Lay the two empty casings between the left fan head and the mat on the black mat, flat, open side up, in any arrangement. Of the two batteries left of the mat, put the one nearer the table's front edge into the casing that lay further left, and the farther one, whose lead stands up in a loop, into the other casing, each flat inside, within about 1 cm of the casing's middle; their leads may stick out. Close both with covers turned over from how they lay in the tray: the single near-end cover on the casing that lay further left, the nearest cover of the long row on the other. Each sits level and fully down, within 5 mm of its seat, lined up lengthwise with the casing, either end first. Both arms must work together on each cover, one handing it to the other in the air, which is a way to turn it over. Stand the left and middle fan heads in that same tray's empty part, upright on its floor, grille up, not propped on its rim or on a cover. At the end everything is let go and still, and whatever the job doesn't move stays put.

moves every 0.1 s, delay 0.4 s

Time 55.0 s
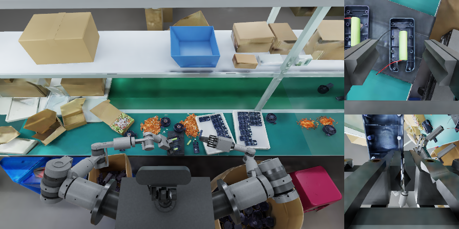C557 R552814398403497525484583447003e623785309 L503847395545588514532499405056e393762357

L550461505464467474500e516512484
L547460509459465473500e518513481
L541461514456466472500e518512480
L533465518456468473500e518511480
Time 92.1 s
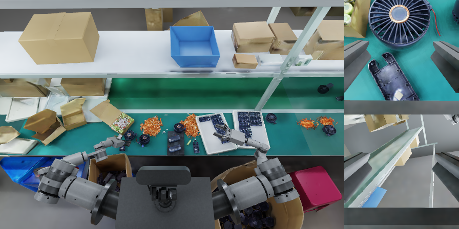C557 R572795407407492535469469410073e634782307 L408853414525582551589500455074e330762322

L512488497495504501500
L524476494491507503500
L529469496491508503500
L528470495491508502500
L517482499496504501500
L504495502
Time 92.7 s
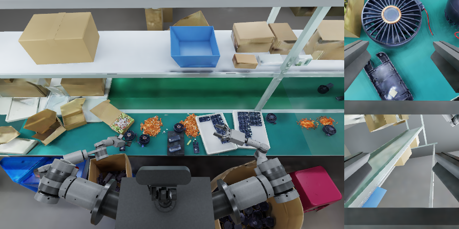C557 R572795407407492535469469410073e634782307 L412850413526585546588499452074e331760327

hold
hold
hold
L520510495496503500500e515502513
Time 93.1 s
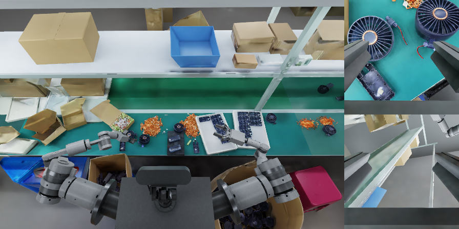C557 R572795407407492535469469410073e634782307 L421840412527589536583496445074e335755340

L556525487491507502500e544505536
L561523488492508502500e551503539
L532507496497505501500e526500519
L507499501
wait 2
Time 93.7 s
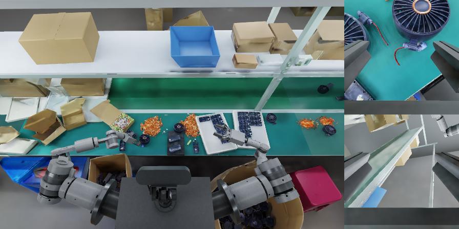C557 R572795407407492535469469410073e634782307 L435848408527593526580493440074e343756347

hold
L500503501499499500500
L500506502
L501506503499500501500
L501503502
L501502501
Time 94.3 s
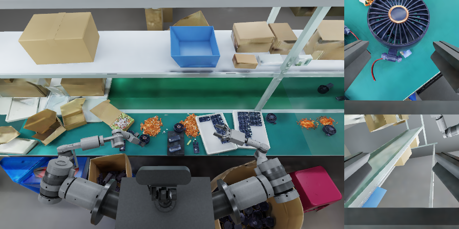C557 R572795407407492535469469410073e634782307 L439849407527593524579493439074e349756351

L501504501
L502504501
L502504502
L502503502
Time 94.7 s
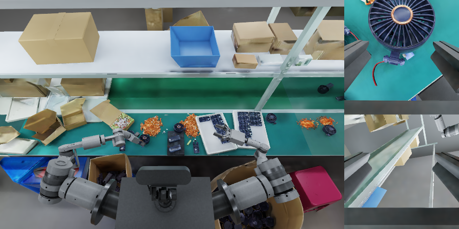C557 R572795407407492535469469410073e634782307 L439851408526594523579493439074e351757352

L501502501
L501502500
L501502501
L501502501
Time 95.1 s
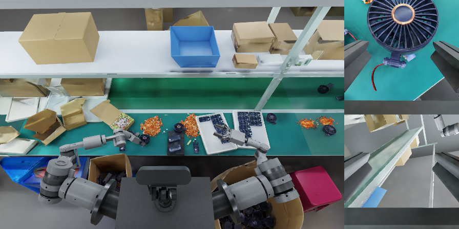C557 R572795407407492535469469410073e634782307 L440852409526594523579493439074e352757352

L501502501
L502502501
L502501501
L501502501
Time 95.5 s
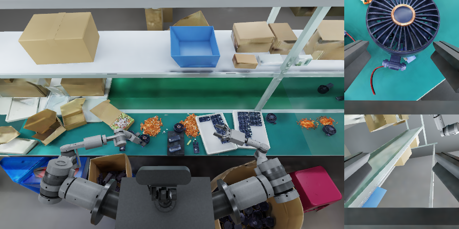C557 R572795407407492535469469410073e634782307 L440853409526594523579493439074e353757352

hold
L501501500
L501501501
L501502501
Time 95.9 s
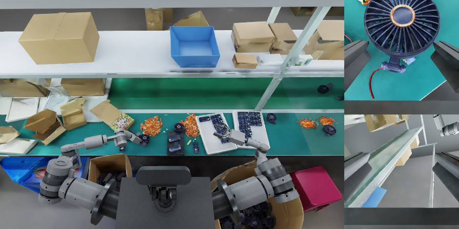C557 R572795407407492535469469410073e634782307 L441854410526594523579493439074e353758353

L501502501
L501502501
hold
L500500500500500500495
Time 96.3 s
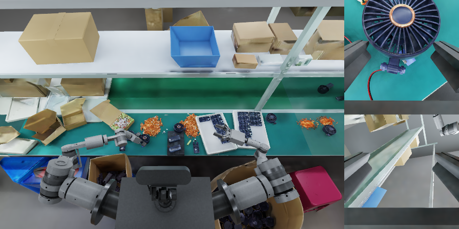C557 R572795407407492535469469410073e634782307 L441855410526594523579493439074e354758353

L500500500500500500495
hold
L500500500500500500505
hold
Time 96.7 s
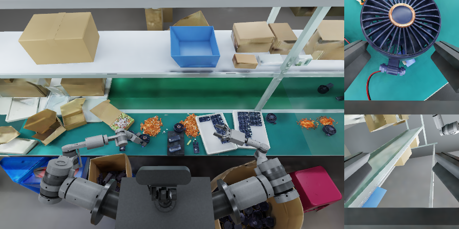C557 R572795407407492535469469410073e634782307 L441855410526594523579492439074e354758353

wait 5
L500490500
L500480500
L507479500
L515482498
L510490498
L503497500
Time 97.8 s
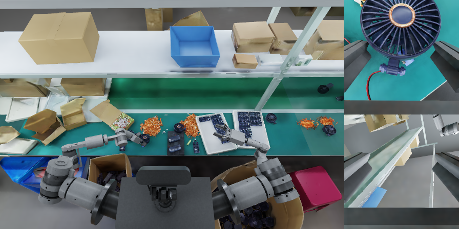C557 R572795407407492535469469410073e634782307 L442853410526594523579493439074e354757353

hold
hold
hold
L502501499500501500500e501500500
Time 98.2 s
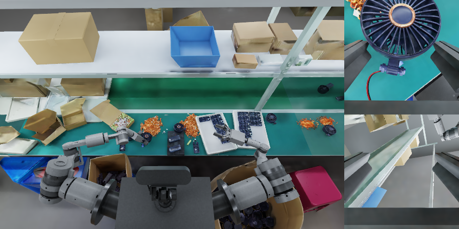C557 R572795407407492535469469410073e634782307 L446846409527594523579493439074e356756355

L506504497500505499500e501501499
L512507494500509497500e501503497
L518509492500512495500e501504496
L521511491501514494500e501505495
L523511492502515493500e501506495
L523509494504515492500e501506494
L521508496505514492500e500506494
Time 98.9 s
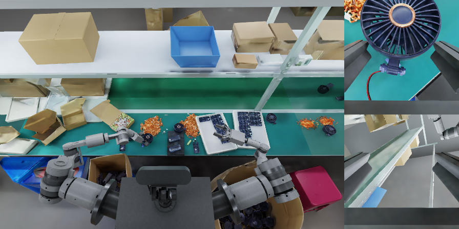C557 R572795407407492535469469410073e634782307 L449849408531593520572491431074e356757355

L519507498506512492500e500505494
L516505500506510493500e500505495
L513504501506508494500e501504495
L510502501505505496500e501503496
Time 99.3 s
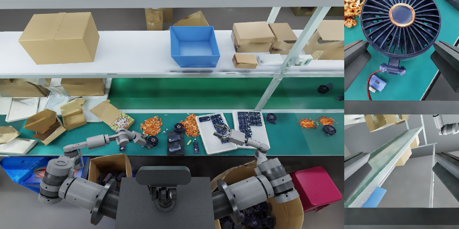C557 R572795407407492535469469410073e634782307 L459853405545588515552488415073e356759353

L505501501503503498500e501502498
Le501501499
hold
hold
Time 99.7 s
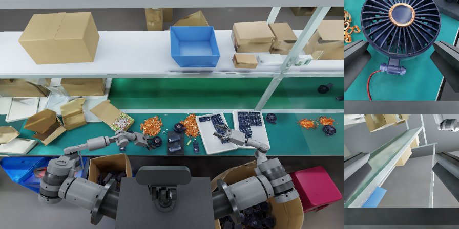C557 R572795407407492535469469410073e634782307 L465855406556581516538492408073e356761351

hold
hold
L498504500
L497508500500501500500
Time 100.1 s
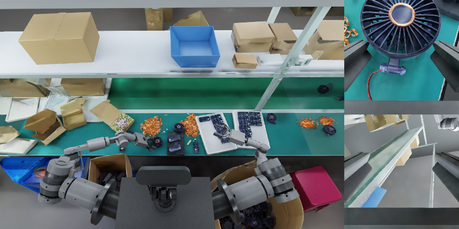C557 R572795407407492535469469410073e634782307 L466855405557581516536493407073e357761350

L499506499
L500504499
L500504500
L500504500
L500503499
L500501499500500500514
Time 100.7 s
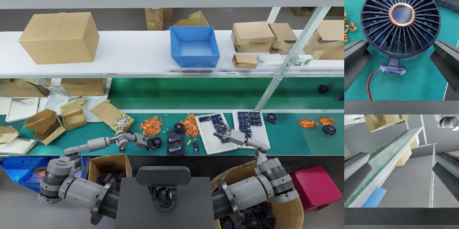C557 R572795407407492535469469410073e634782307 L465858406557581516535493407073e357762350

hold
hold
hold
hold
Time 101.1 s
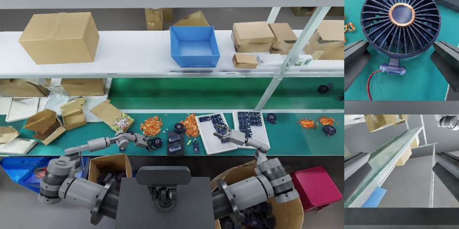C557 R572795407407492535469469410073e634782307 L465859406557580516535493407073e357762350

L499503500
L497505499
L498503499
L497502498
L495501498
L495501498
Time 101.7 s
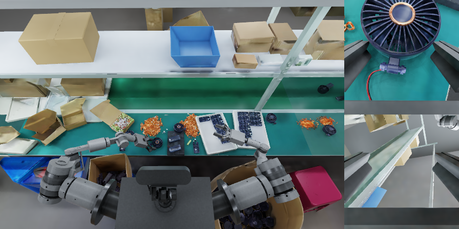C557 R572795407407492535469469410073e634782307 L465859405557580516535493407073e357762350

L496501498
L495493497
L493484496
L495489499
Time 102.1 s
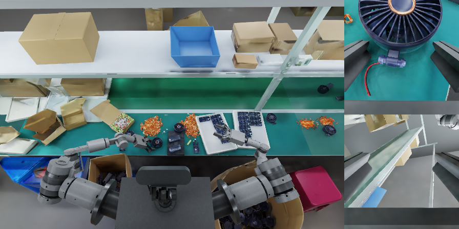C557 R572795407407492535469469410073e634782307 L463860405557581516535493407073e356762349

L498499500
hold
hold
hold
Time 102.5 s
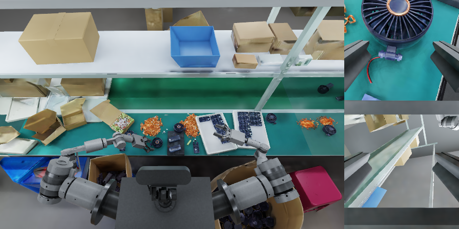C557 R572795407407492535469469410073e634782307 L461857403558580516535493407073e352761348

hold
L483482504500492501500
L465465508500483501500
L459462509502482502500
L459463507502483503500
L477479505501491501500
L494496501
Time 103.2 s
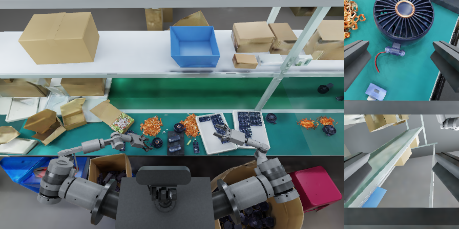C557 R572795407407492535469469410073e634782307 L457851405555581521544493411073e348761345

hold
hold
hold
L495502501500498501500e499501497
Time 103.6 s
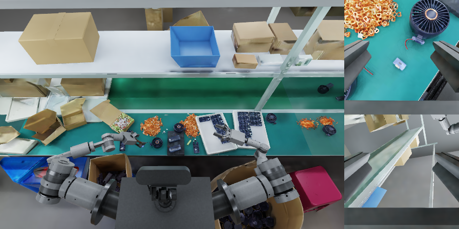C557 R572795407407492535469469410073e634782307 L444839408548581532561495421073e338760337

L483508505500493501500e496502492
L468513510500487501500e491503485
L456517511500483502500e489503480
L449518511501481503500e487502478
L447516509501482503500e487502478
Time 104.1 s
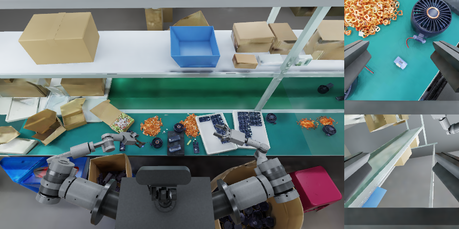C557 R572795407407492535469469410073e634782307 L442840408547582533563495422073e338760336

L451513506501484502500e488501479
L462510504502487501500e490500483
L476506501502493501500e494500489
L491502500e498500496
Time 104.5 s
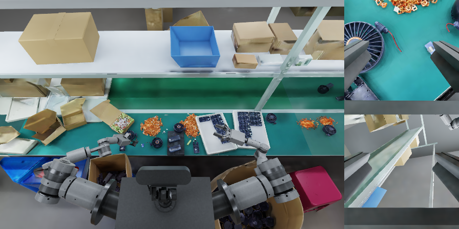C557 R572795407407492535469469410073e634782307 L423847413535583545581497442073e333761328

hold
hold
hold
hold
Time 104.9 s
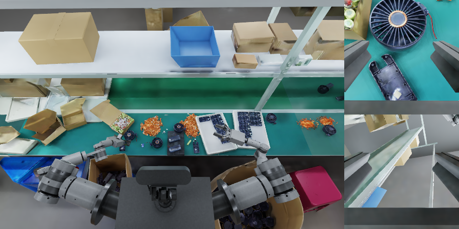C557 R572795407407492535469469410073e634782307 L409850414526582551589500455073e330761322

R496501500501500499500e498501500
R485505499503498497500e496501503
R471510497506495494500e494501508
R457515496510492490500e491501512
R447520493514490487500e488501515
R439523490518488485500e485501517
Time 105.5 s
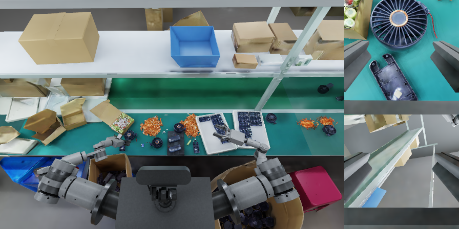C557 R570796407407492535469471410073e634782307 L409850414525582551589500455073e330761322

R433526487521485483500e484501521
R431529484525483482500e482499524
R431531481530481481500e481498525
R435532480534478481500e480497527
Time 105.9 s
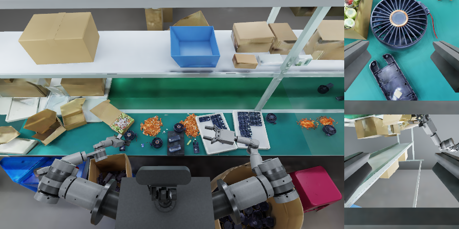C557 R551803404403503522478493403073e629783313 L409850414525582551589500455073e330761322

R440533481537476481500e479495529
R446533483539474481500e479493529
R454533487542472482500e479491529
R461530493543471484500e480490529
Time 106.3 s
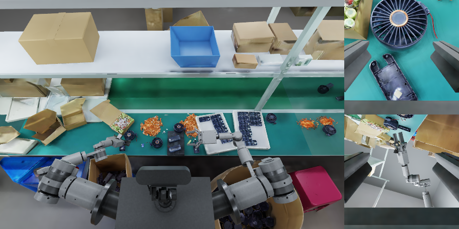C557 R521817397404526502509537408073e622782323 L409850414525582551589500455073e330761322

R468527500543470485500e481488528
R474522507543469486500e481487528
R478517512542469486500e482486527
R481513516541470487500e484485525
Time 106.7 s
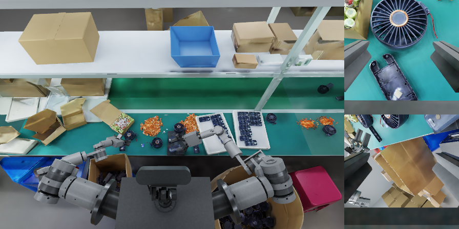C557 R499832390417555490554573458073e613779335 L409850414525582551589500455073e330761322

R483508519538470488500e486485523
R486504520534473489500e487485521
R488499520530476491500e489486518
R490498517526479492500e491488515
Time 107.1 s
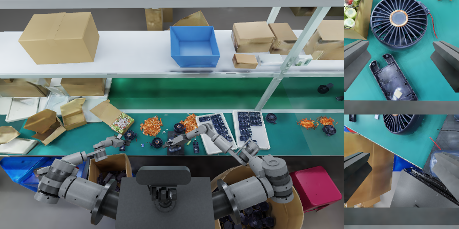C557 R489842393435576499570561537073e605774347 L409850414525582551589500455073e330761322

R492497515520483493500e492490512
R494497511514487495500e493492509
R496498507508494497500e497496505
R498499502503498499500e499499502
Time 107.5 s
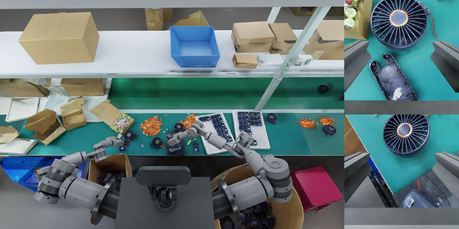C557 R483843401445582515552520583073e600768355 L409850414525582551589500455073e330761322

hold
hold
hold
hold
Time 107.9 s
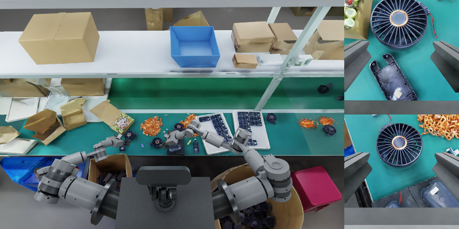C557 R481842405447582521539501592073e597765358 L409850414525582551589500455073e330761322

R499506500
R499512500
R499514500
R498514499e492510487
R498509499e493509488
R499510499
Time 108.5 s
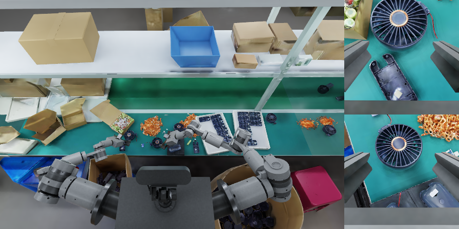C557 R480843405447582522538500592073e597765358 L409850414525582551589500455073e330761322

R498513500
R498513500
R498513499
R498510499
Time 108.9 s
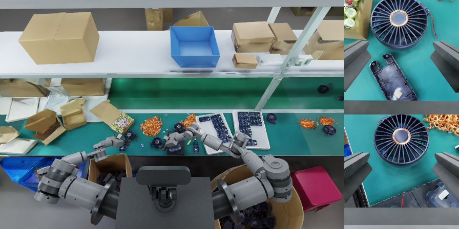C557 R480849405447582521538500593073e594768354 L409850414525582551589500455073e330761322

R496507501
R494506502
R496504501
R496504501
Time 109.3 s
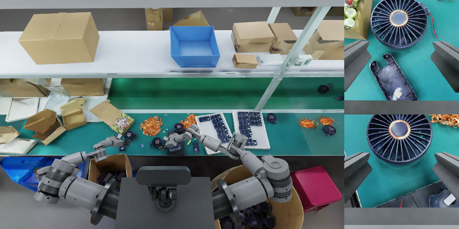C557 R479854405447582522538500592073e592769353 L409850414525582551589500455073e330761322

R495505502e491502495
R496504502e491502494
R495502502
R495501502
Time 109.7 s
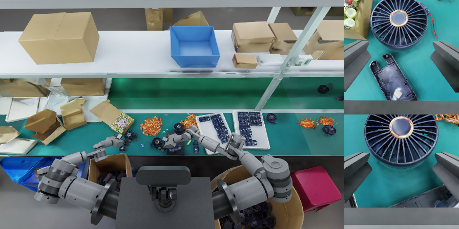C557 R477857405447582521538500592073e589769352 L409850414525582551589500455073e330761322

R495501501
R498500501
hold
R500500500500500500495
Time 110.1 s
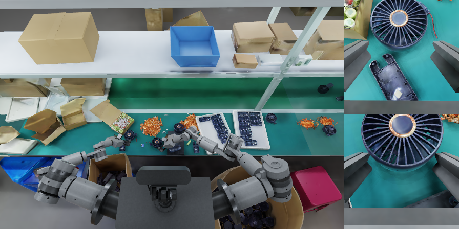C557 R476859406447582521538500593073e586769350 L409850414525582551589500455073e330761322

R500500500500500500495
R500500500500500500495
R500500500500500500505
hold
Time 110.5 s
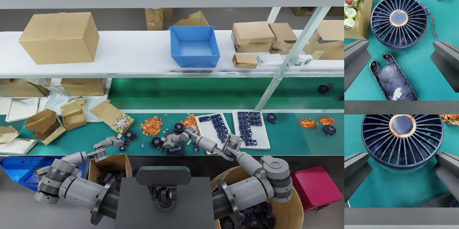C557 R475859406447582521538500593074e585769350 L409850414525582551589500455073e330761322

R500493500
R500486500
R500488501
R501492501
R501496500
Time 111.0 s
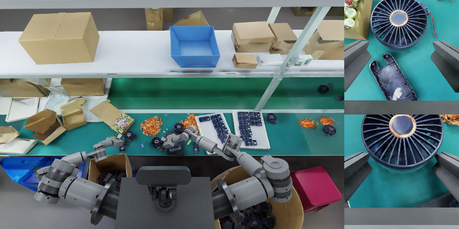C557 R474858406447582521538500593073e585769351 L409850414525582551589500455073e330761322

hold
hold
hold
R499499499e500501499
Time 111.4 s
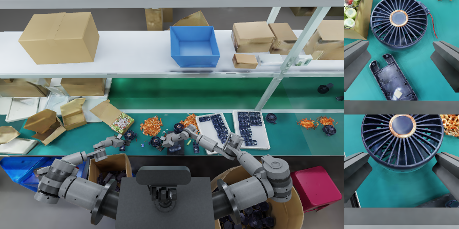C557 R474854406447582521538501593073e586768352 L409850414525582551589500455073e330761322

R497496497500501502500e500504495
R494492494499501503500e501507490
R494489493498502504500e501510487
R496485495498504506500e503512483
R500483499498506506500e504514478
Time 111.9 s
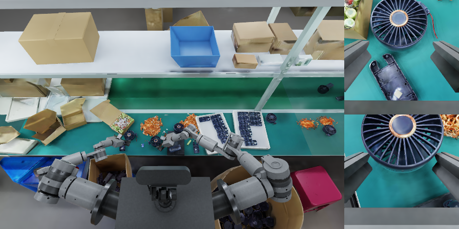C557 R473853406446582521538501593073e586769351 L409850414525582551589500455073e330761322

R507481505499508506500e504515476
R517480513499510506500e506515473
R529483521499512505500e505515471
R542486528499515503500e506514470
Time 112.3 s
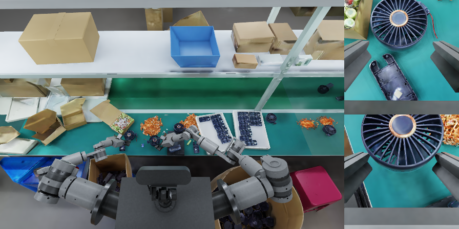C557 R472847405442578523542506590073e588773345 L409850414525582551589500455073e330761322

R557492533499517502500e507513470
R572497534500519500500e508512469
R586504532499521498500e509511469
R596510528498521496500e509509471
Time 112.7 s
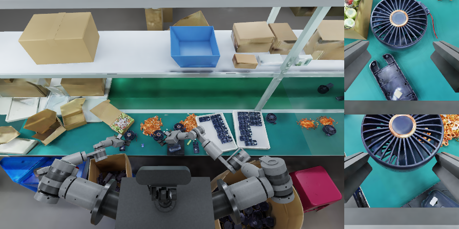C557 R481838412440573532556510582073e590779333 L409850414525582551589500455073e330761322

R602514520498521495500e509507473
R604516512498520494500e509506474
R600517503497518494500e508504477
R591515497497516494500e507503481
